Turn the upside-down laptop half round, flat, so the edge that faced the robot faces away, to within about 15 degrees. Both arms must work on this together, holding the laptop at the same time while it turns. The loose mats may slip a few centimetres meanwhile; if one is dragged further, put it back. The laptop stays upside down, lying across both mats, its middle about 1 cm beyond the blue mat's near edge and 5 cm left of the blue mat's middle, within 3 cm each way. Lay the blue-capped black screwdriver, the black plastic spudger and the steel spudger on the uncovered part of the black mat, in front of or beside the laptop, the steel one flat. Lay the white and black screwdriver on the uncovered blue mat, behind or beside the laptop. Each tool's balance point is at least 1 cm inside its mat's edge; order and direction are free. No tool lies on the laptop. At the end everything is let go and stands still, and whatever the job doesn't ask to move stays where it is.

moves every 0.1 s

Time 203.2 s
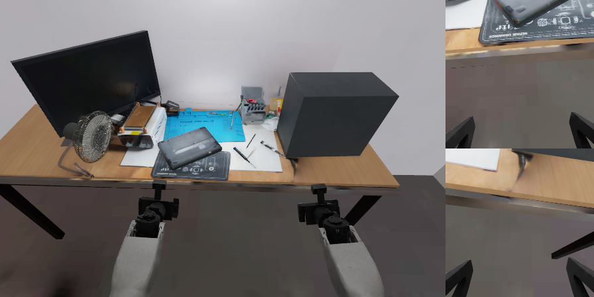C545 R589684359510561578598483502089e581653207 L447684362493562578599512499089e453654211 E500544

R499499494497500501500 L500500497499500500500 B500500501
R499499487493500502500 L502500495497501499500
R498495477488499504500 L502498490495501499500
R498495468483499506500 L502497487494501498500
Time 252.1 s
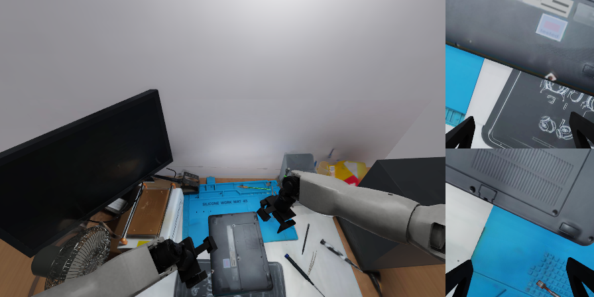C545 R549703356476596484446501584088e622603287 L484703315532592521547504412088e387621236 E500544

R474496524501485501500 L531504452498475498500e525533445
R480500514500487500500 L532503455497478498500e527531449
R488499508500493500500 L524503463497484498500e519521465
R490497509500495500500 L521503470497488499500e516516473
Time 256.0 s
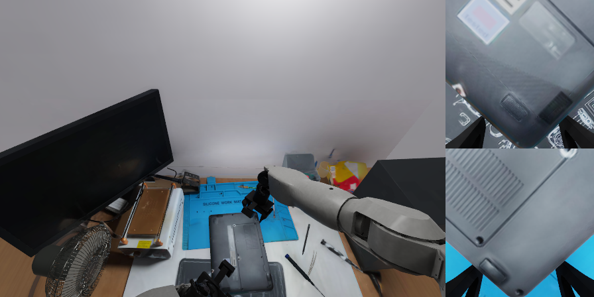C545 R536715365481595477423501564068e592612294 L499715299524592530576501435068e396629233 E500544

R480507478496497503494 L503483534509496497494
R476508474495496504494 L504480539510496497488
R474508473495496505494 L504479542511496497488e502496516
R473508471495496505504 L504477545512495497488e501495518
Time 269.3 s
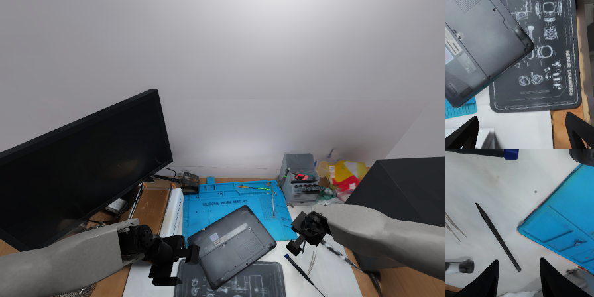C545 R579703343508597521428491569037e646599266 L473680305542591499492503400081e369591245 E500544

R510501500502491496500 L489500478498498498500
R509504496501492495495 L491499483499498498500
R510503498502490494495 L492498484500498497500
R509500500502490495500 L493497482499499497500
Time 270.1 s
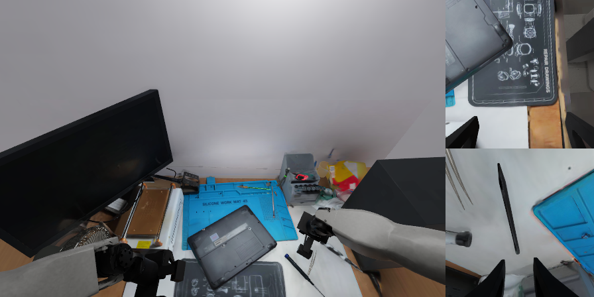C545 R585704344513595529415496552026e647599263 L468679295548588500497501400081e364584236 E500544

R505504495500495497500 L494499490
R505500500501496498500 L496499492500499499500
R504499501501496498500 L497498492
R504499501501495498500e501503495 L496499491499499498500
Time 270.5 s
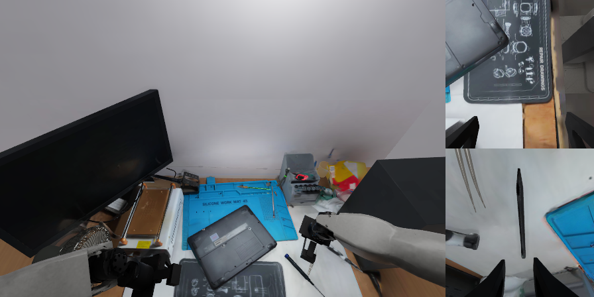C545 R587705344515594530412499547026e648599262 L466679292549587500498501400081e362582233 E500544

R503499501500497498500e500504494 L497499494
R501501497 L498500497
R500503495
R499502496 L501500498
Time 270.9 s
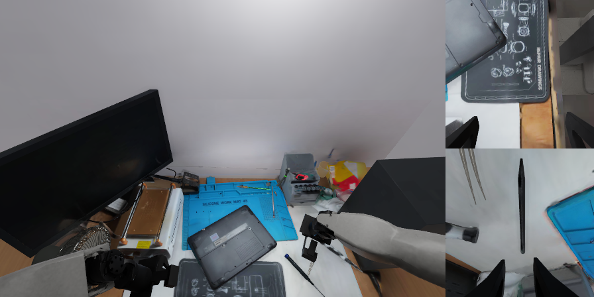C545 R588704344515594531411499546026e648600261 L465679291550587500499501400081e362581233 E500544

R499501498
R499501498
hold
hold
hold
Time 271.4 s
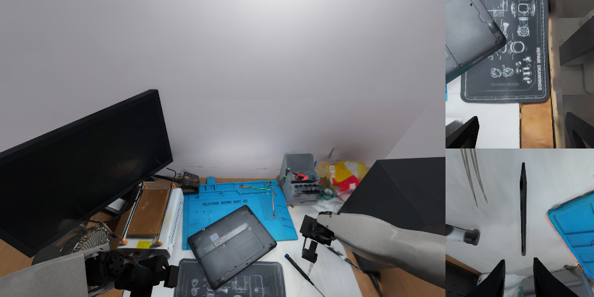C545 R588705344515594530411499546026e648600261 L465679291550587500499501400081e362581232 E500544

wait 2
R499501500
R499504501
R498507500
R497507500
R497507500
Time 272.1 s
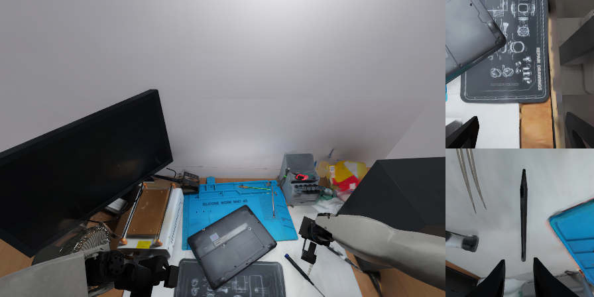C545 R588707343515594530411500546026e647601261 L465679291550587500499501400081e362581232 E500544

R497506501500499501500
R497506501
R498507501
R497507501
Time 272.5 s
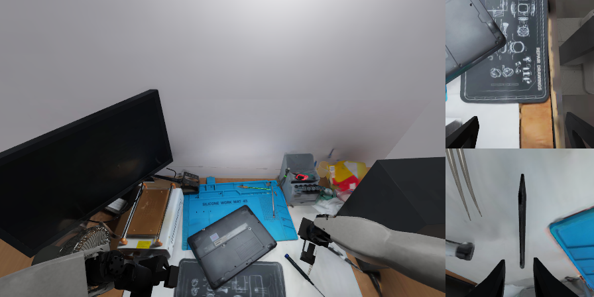C545 R587710344515594530411500545026e646603262 L465679291550587500499501400081e362581232 E500544

R497507500
R497506501
R497505501
R498506501e496506497
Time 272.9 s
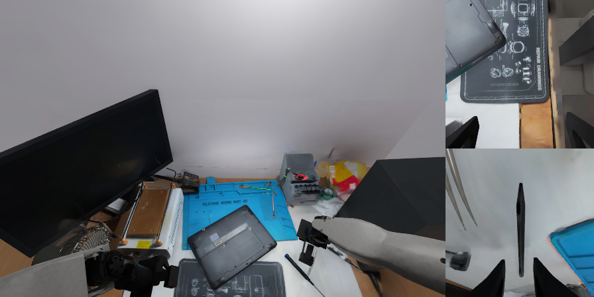C545 R587713344515594530411500545026e645604262 L465679291550587500499501400081e362581232 E500544

R498506500e496506497
R498509498
R498505499
R497504501
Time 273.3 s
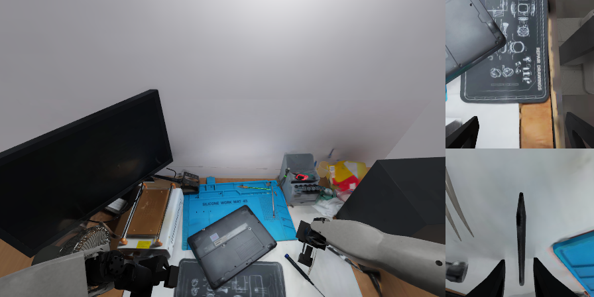C545 R587715344515594530411500545026e643606262 L465679291550587500499501400081e362581232 E500544

R498505501
R498506500
R498506499
R498507500
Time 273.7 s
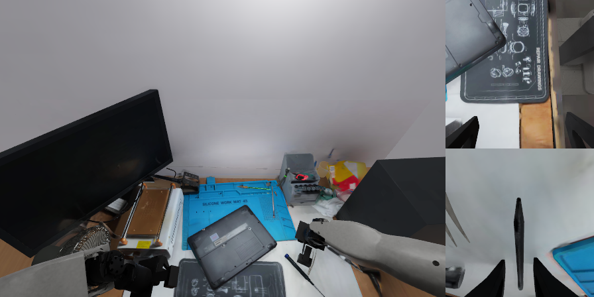C545 R587717344515594530411500545026e643607262 L465679291550587500499501400081e362581232 E500544

R500500500
hold
hold
hold
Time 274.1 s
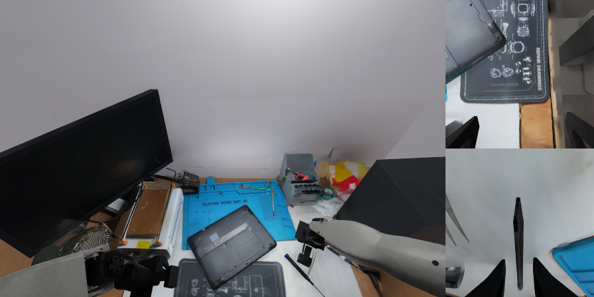C545 R587717344515594530411500545026e643607262 L465679291550587500499501400081e362581232 E500544

R500500499500500500495
R500500499500500500495
R500500499500500500492
R501500499500500500492
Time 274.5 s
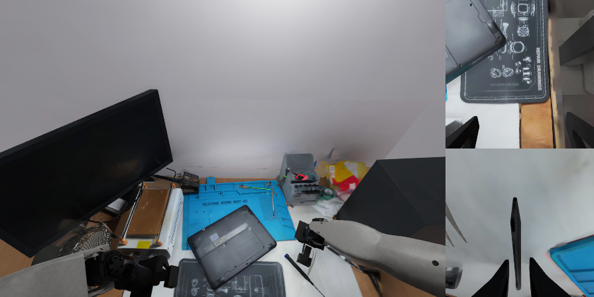C545 R586717344514594531410499544017e643607262 L465679291550587500499501400081e362581232 E500544

R501500499499500499492
R501500499499500499494
R502500499500501499495
R503500499500501499495
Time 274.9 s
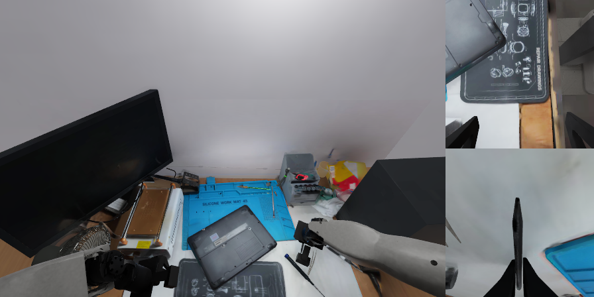C545 R585717345514594531410499544006e642607262 L465679291550587500499501400081e362581232 E500544

R502500498499500499495
R502500498499500500495
R502500499
R502500499
R502494499500500500506
R502488499
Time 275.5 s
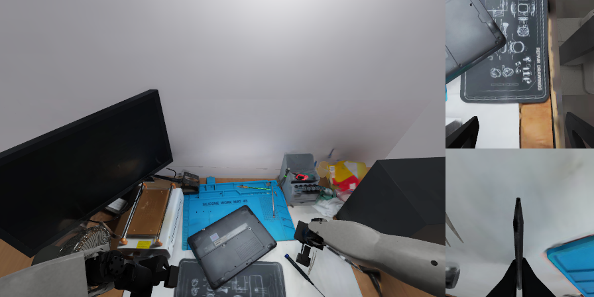C545 R586716344515594530410500545005e643607262 L465679291550587500499501400081e362581232 E500544

R501476500
R498464504
R495465507
R495470511
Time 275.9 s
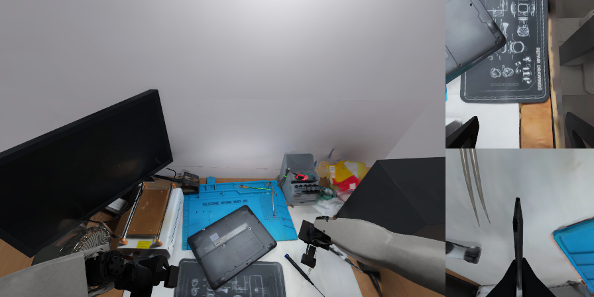C545 R587708342516594529411501545005e647603261 L465679291550587500499501400081e362581232 E500544

R495482508
R496490506
R496493505
R496494505
R496494505
R496494505
R497495504
R498496503
R499497502
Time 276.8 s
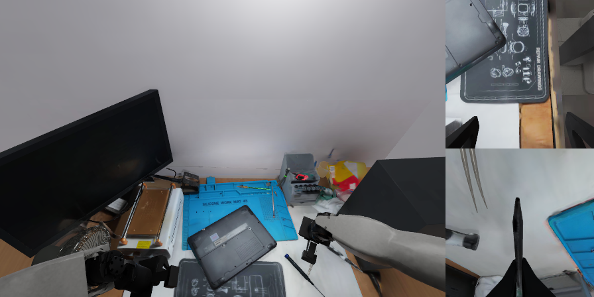C545 R587706343516594530411501545005e647602261 L465679291550587500499501400081e362581232 E500544

R499498501
R500498501
R500498501
R499498501
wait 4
R496499495500499500500
R492498490500497500500
R484498479500495500500
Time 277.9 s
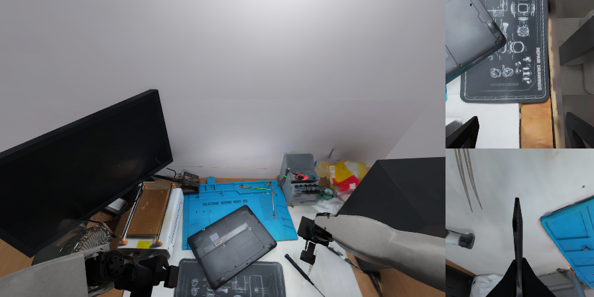C545 R584704342514594531409499542005e647602260 L465679291550587500499501400081e362581232 E500544

R480498472500493499500
R484500475499495499500
R483501474499495500500
R480499473500493500500
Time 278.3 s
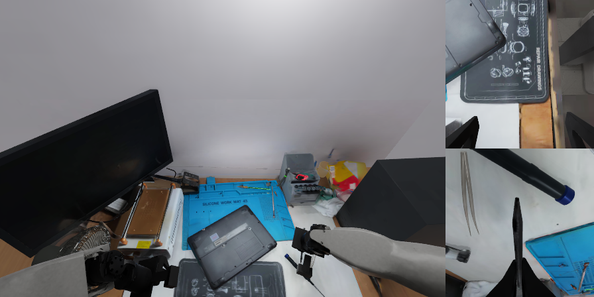C545 R577704333511594532406500534005e648602259 L465679291550587500499501400081e362581232 E500544

R479498470500493500500
R485500477500495500500
R485500477500495500500e500507489
R482499474500494499500e499509488
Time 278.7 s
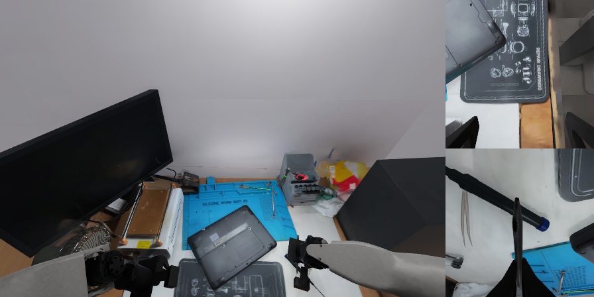C545 R570703325509594534404499527005e649603257 L465679291550587500499501400081e362581232 E500544

R479502466499493500500
R483502472498494501500
R484501476499495500500
R480498475500494499500
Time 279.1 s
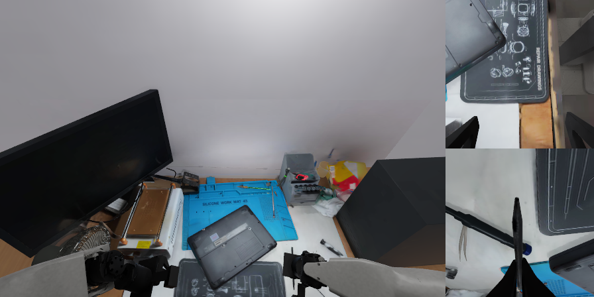C545 R563703314507594533402501518005e648606253 L465679291550587500499501400081e362581232 E500544

R476498471500493500500
R479499477500494501500e496511489
R481505476499495501500e494515487
R480511470499495500500
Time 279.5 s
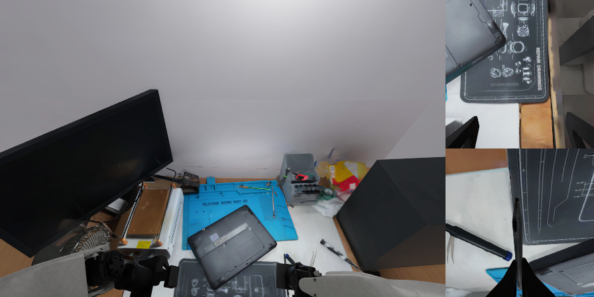C545 R556703306504594535401500511005e647610251 L465679291550587500499501400081e362581232 E500544

R481512470499495500500
R482516477499496500500
R484521482500497500500
R487520488e488517489
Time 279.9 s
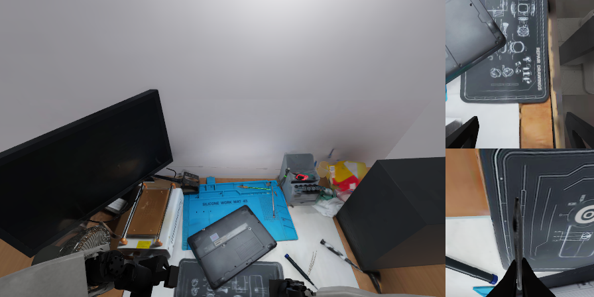C545 R550710299502594535400500505005e644614249 L465679291550587500499501400081e362581232 E500544

R493519492e491515487
R497515490
R499509493
R498502498500500500517
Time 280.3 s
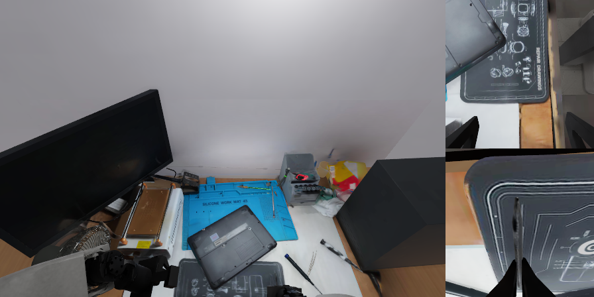C545 R550715296503594534400501506007e642618246 L465679291550587500499501400081e362581232 E500544

R497500500500500501517
R497499499500500501511
R498499499
hold
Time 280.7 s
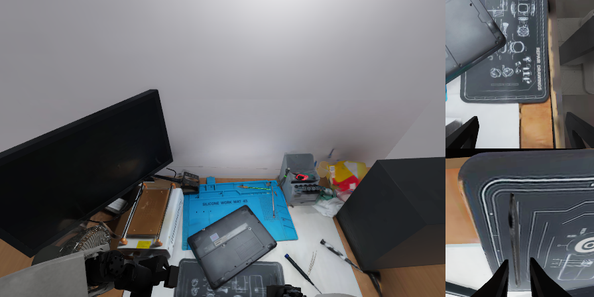C545 R549715296502594534400500505020e642618246 L465679291550587500499501400081e362581232 E500544

hold
R499494499
R499490499
R500481501
R501475500
R503477502
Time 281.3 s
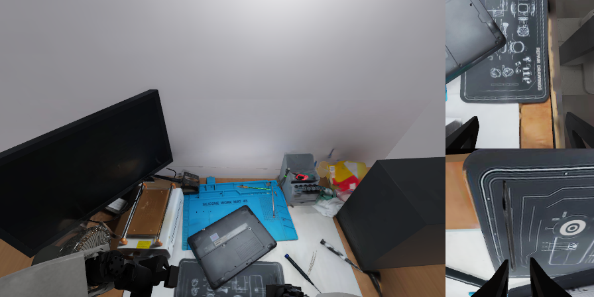C545 R547710296501594534400499505020e642617247 L465679291550587500499501400081e362581232 E500544

R504483502
R503492501
R503497500
R503498501
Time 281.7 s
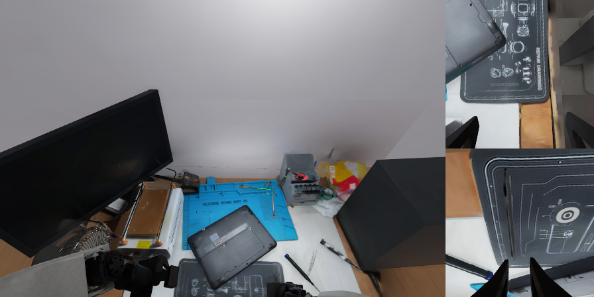C545 R547705296501594534400499505020e644615247 L465679291550587500499501400081e362581232 E500544

R502498501
R503499501e500500496
R503499501
R502499499
R501501496
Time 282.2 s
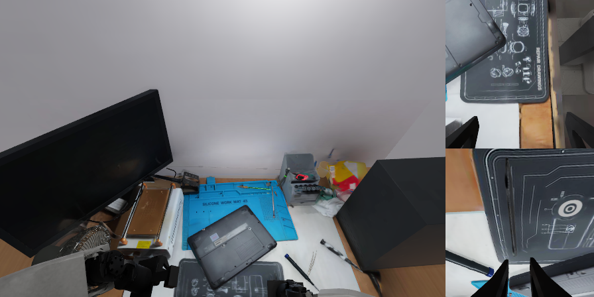C545 R548705297501594534400499506020e644615246 L465679291550587500499501400081e362581232 E500544

hold
hold
hold
hold
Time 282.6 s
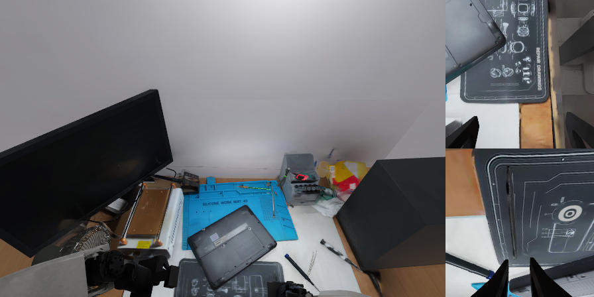C545 R548705296501594534400499505020e644615246 L465679291550587500499501400081e362581232 E500544

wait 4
R501499505
R502499511
R503498524498500500500
R504498534498501500500
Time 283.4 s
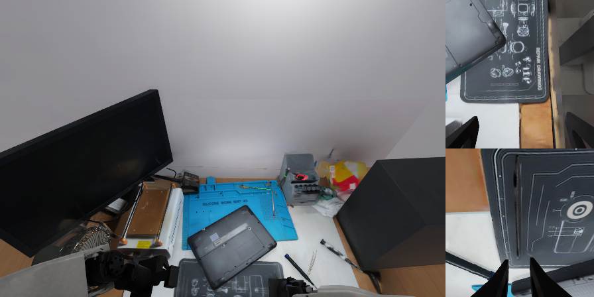C545 R550706301502595531400501505020e644615248 L465679291550587500499501400081e362581232 E500544

R504495544499502500500
R502495542
R501497536499501501500
R502497536498501501500
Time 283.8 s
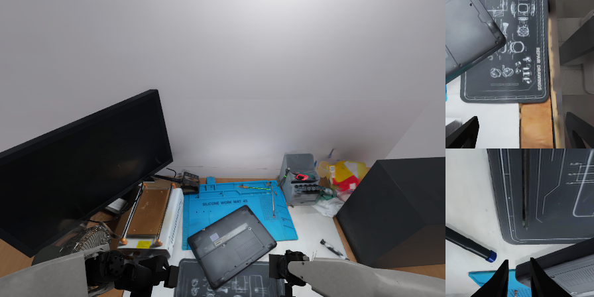C545 R552706316503596529400501507020e641614254 L465679291550587500499501400081e362581232 E500544

R502497537
R502496539499501501500
R503496539
R502497538498501501500
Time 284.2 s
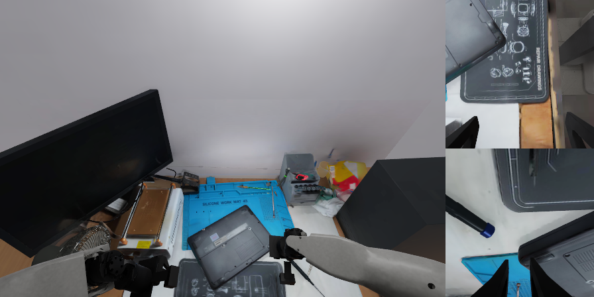C545 R555706330503596527400501508020e638614260 L465679291550587500499501400081e362581232 E500544

R502497537
R502496539498501501500
R501496539
R501496538499501500500e484502515
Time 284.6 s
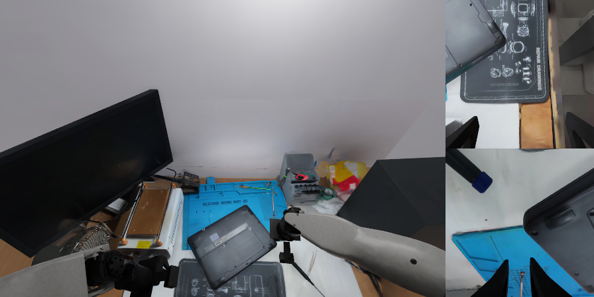C545 R557705345503597524400501509020e633613266 L465679291550587500499501400081e362581232 E500544

R501495538499501501500e483502515
R500497536498501501500
R501498535498501501500
R501497537498501501500
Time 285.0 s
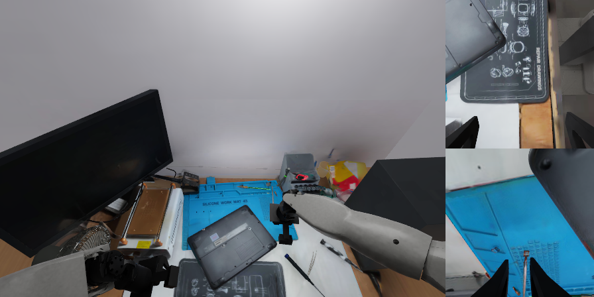C545 R560706358503598521401501511020e627614272 L465679291550587500499501400081e362581232 E500544

R500495538
R500494536499501501500
R498495524
R497496519
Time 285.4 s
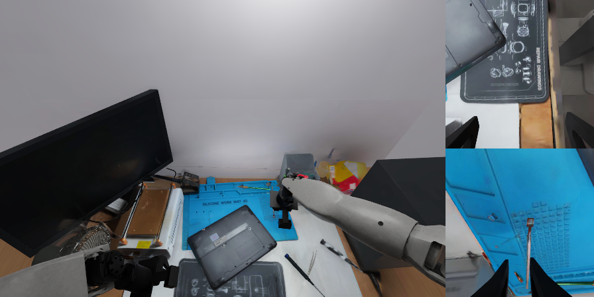C545 R562705370503598520401501512020e621613279 L465679291550587500499501400081e362581232 E500544

R499497517499501500500
R497497516
R496496515
R497496513
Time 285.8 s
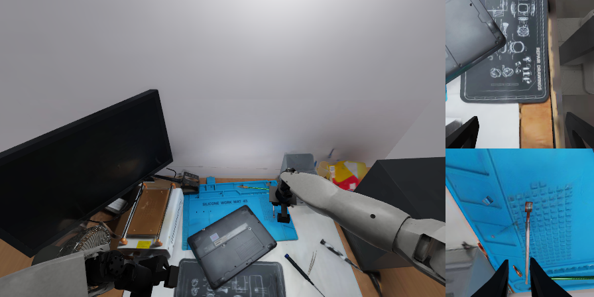C545 R562705375503598518401501513020e618613282 L465679291550587500499501400081e362581232 E500544

R498497510499500501500
R498497508e496491510
R498497509e497490510
R498494512
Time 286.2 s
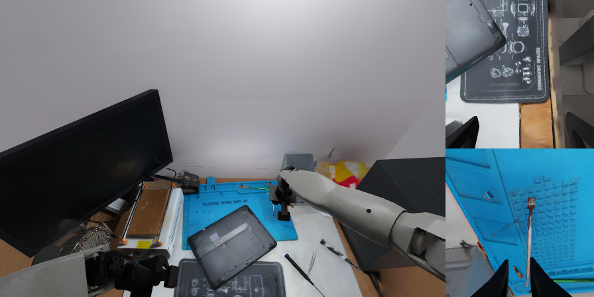C545 R562706377504599517401502512020e616611284 L465679291550587500499501400081e362581232 E500544

R497494512
R496495507
R496497503
R497497501
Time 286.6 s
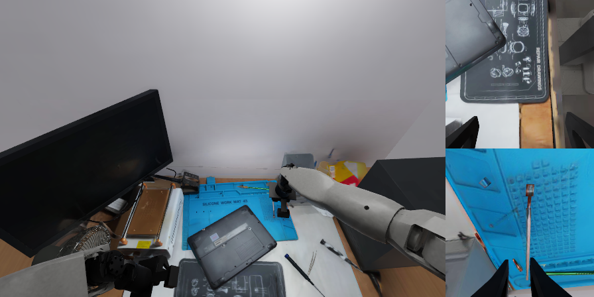C545 R562705379503598517401501513020e615610285 L465679291550587500499501400081e362581232 E500544

R497497501
R497497501
R498497502
R498498502
R498498501
R498498500
hold
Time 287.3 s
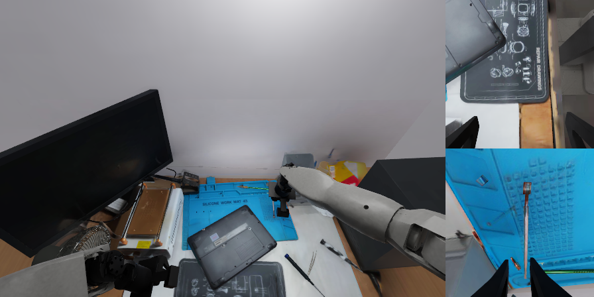C545 R562705380503598518401501513020e615610286 L465679291550587500499501400081e362581232 E500544

hold
R499502500
R498505501
R496506501
R496506501500499500500
R497507500
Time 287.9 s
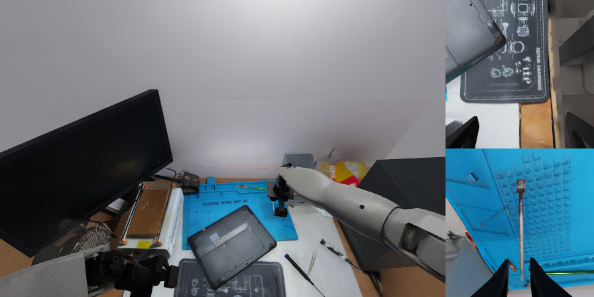C545 R560706381502598518401500512020e613611286 L465679291550587500499501400081e362581232 E500544

R498507499e497496505
R498507499e497495505
R499505502500499500500
R498503505
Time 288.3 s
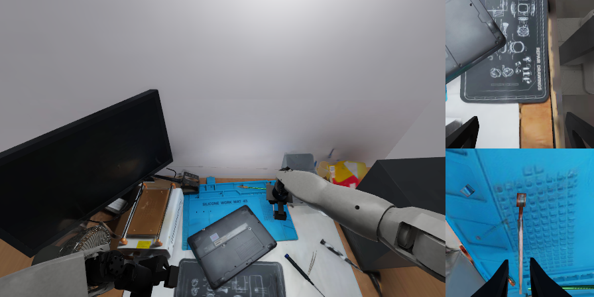C545 R560710380502599517401500511020e611611287 L465679291550587500499501400081e362581232 E500544

R498504503
R497506501
R498506499
R499507499
